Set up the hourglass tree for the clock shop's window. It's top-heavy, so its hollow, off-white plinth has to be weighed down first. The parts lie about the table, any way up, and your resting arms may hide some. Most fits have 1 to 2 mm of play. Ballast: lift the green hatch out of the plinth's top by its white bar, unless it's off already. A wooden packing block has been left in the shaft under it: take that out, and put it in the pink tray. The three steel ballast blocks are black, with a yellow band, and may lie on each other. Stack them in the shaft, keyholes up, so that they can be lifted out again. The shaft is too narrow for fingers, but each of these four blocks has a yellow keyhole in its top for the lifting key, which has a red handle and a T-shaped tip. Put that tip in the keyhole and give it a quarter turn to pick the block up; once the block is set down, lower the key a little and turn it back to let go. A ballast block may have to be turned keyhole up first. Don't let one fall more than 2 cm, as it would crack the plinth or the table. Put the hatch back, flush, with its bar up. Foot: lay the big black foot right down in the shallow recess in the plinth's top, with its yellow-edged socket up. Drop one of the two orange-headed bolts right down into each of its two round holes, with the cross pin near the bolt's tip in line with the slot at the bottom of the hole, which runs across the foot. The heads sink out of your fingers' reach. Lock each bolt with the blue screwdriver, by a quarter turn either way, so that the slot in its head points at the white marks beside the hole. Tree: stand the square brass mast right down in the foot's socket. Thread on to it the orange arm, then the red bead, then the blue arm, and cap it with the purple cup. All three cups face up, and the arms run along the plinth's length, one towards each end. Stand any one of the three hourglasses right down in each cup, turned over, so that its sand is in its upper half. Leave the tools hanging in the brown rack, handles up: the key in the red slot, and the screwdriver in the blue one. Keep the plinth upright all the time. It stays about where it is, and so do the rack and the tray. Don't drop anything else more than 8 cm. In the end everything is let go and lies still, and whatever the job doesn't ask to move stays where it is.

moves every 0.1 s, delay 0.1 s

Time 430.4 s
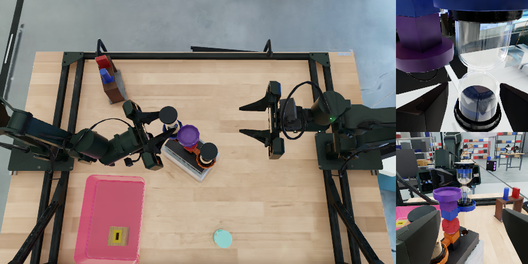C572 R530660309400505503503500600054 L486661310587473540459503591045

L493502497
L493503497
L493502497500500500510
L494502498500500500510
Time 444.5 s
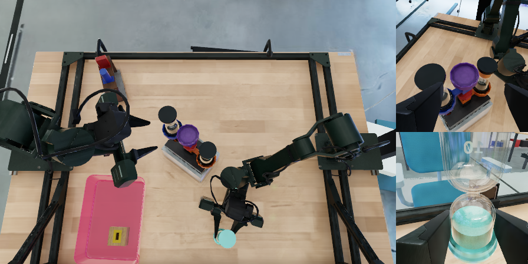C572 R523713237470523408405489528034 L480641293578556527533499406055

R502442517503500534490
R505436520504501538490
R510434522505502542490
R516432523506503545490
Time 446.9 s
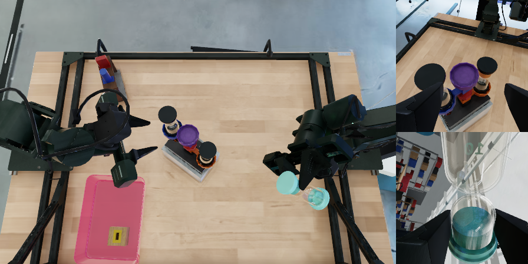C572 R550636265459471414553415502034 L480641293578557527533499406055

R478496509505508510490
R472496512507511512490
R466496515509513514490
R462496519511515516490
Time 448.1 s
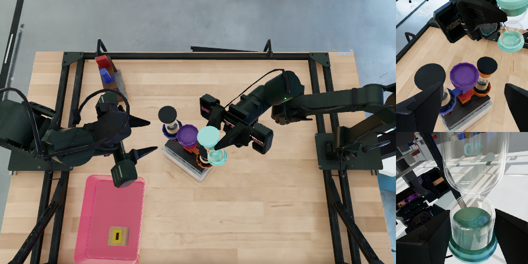C572 R507637290431475432572472437035 L480641293578557527533499406055

R473509526513512510490
R478508522511510508490
R484506517508507506490
R490504510505504503490
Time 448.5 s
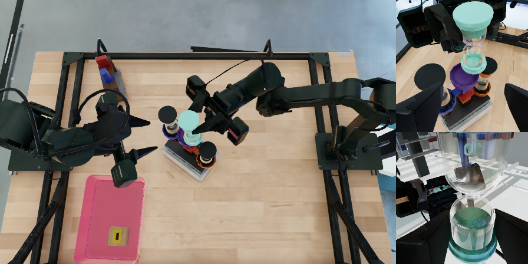C572 R497641300424476439564493423035 L480641293578557527533499406055

R496502504
hold
hold
hold
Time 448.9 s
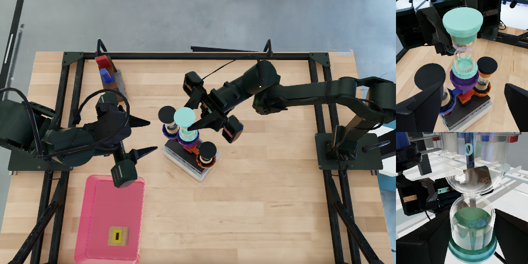C572 R495641302423476440562496422035 L480641293578557527533499406055

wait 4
R499502501
R499504501
R499504500
R499504500
R499504500499500500490
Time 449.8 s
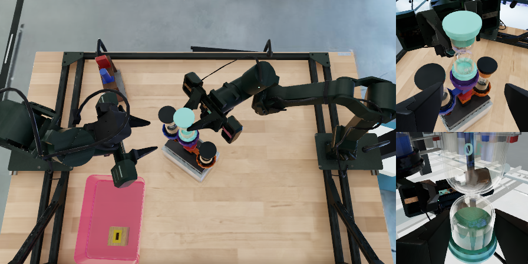C572 R495642302423476440562496422035 L480641293578557527533499406055

R499505500
R499503500
R499503500
R500503500
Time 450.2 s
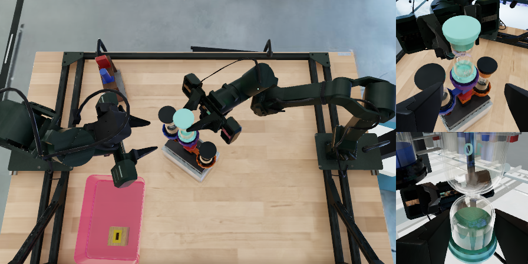C572 R495644302423476440562496422035 L480641293578557527533499406055

R500502500
R500502500
R500503500
R500503500
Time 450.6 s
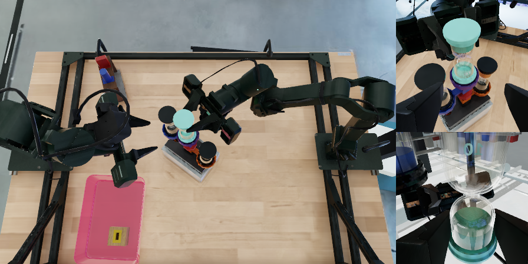C572 R495645302423476440562496422035 L480641293578557527533499406055

R500503500
R500502500
R500502500
R500503500
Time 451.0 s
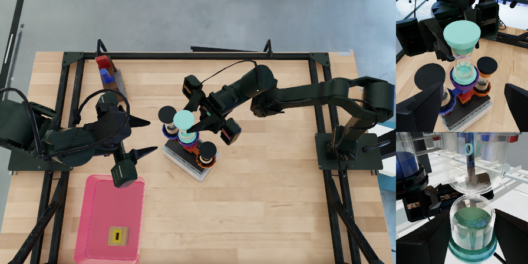C572 R495645302423476440562496422035 L480641293578557527533499406055

R500503500
R500502500
R500503500
R500503500
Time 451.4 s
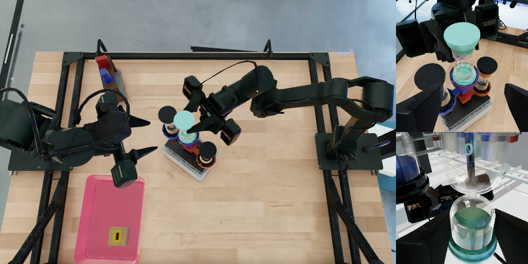C572 R495646302423476440562496422035 L480641293578557527533499406055

R500502500
hold
hold
hold
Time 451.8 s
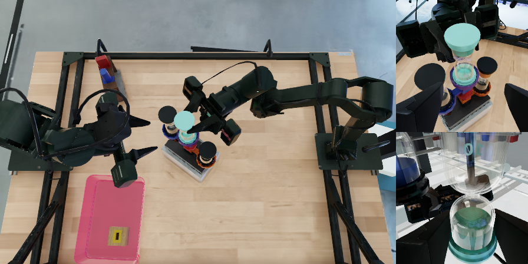C572 R495647302423476440562496422035 L480641293578557527533499406055

hold
R499501500500500500514
R500501500500500500512
R500500500500500500510
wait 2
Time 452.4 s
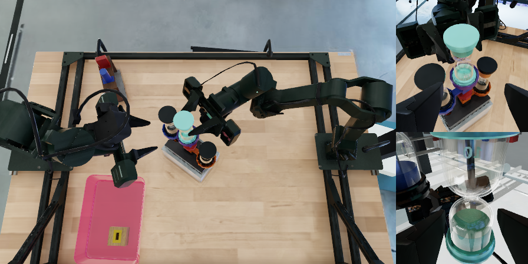C572 R495647302423476440562496422045 L480641293578557527533499406055

hold
R504500503
R507502506
R509504507
R509503506
R510503507500500499509
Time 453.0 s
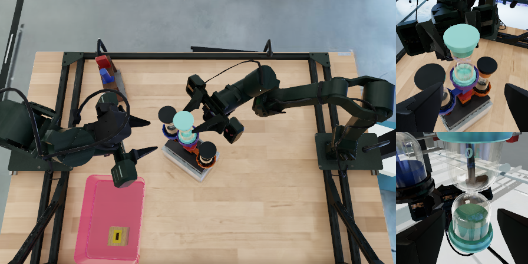C572 R497648304423476441562496422045 L480641293578557527533499406055

R511503508500500499509
R511504509500500500506
R511504509
R511504508
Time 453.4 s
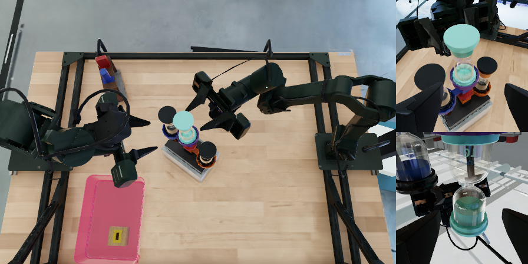C572 R501649307423476440562496422054 L480641293578557527533499406055

R510504507
R507502505
R507502505
R507502505
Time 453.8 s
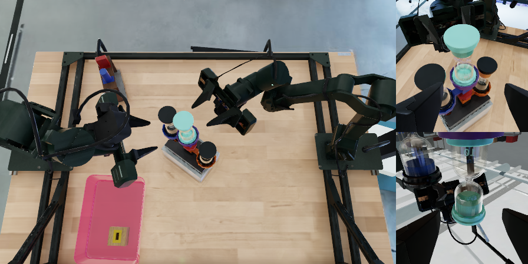C572 R505650309423476441562496422054 L480641293578557527533499406055

R507502506
R507502505
R507502505
R506502504
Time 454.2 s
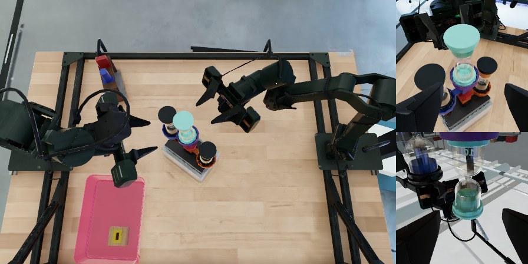C572 R508651311423476440562496422054 L480641293578557527533499406055

R505502503
R505501503
R505501503
R504501503
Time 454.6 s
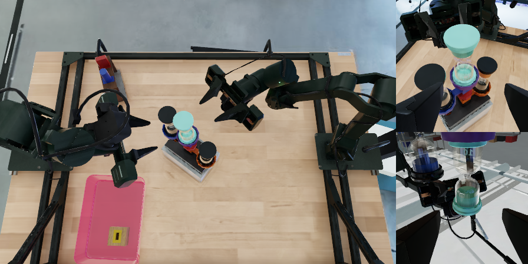C572 R510651313423476440562496422054 L480641293578557527533499406055

R503501503
R503501503
R503501502
R503502502
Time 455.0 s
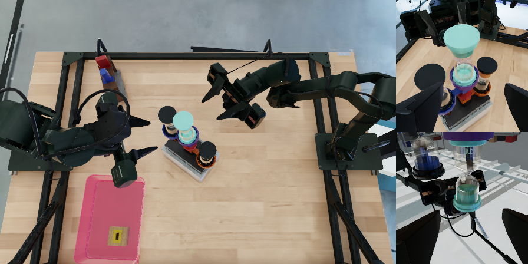C572 R511652314424475440562496422054 L480641293578557527533499406055

R503496502
R503490502
R502492501
R501497501
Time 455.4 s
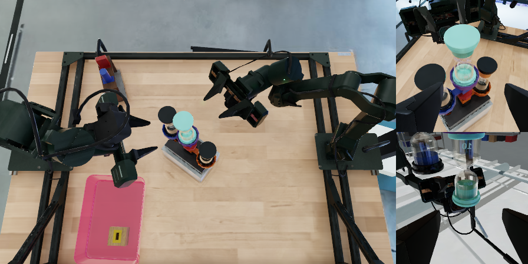C572 R512650315424475440562496422054 L480641293578557527533499406055

hold
hold
hold
hold
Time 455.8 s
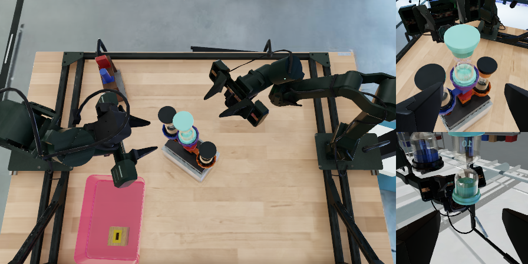C572 R512649315424476440562496422054 L480641293578557527533499406055

hold
hold
hold
hold
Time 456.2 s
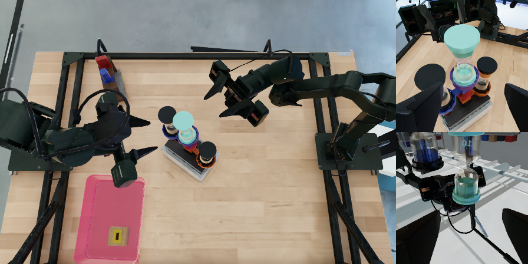C572 R512649315424475440562496422054 L480641293578557527533499406055

hold
hold
hold
hold
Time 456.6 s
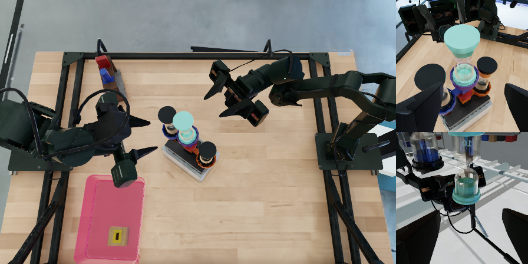C572 R512649315423476440562496422054 L480641293578557527533499406055

done
